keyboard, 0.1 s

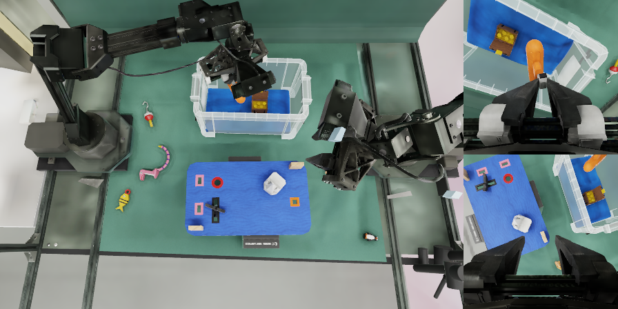R 152 531 179, -51 84 20, 34 -2 94, 43. L -7 636 395, -3 100 0, -91 -2 -42, 8. Camera 873, -1 95 30, 100 1 0

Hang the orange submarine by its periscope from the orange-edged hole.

R> x1 L> d5 r6 s9 k2 q2 l2 x8
